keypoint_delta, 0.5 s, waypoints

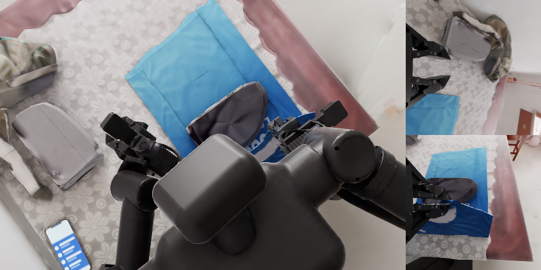R 193 1332 232, -17 94 28, 57 33 -75, 9. L -235 1344 231, -53 76 37, 58 0 82, 41. Camera 1505, 0 99 16, 100 0 0

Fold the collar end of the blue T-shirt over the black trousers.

R477539537504503494494497508 L500500500502500503497500496
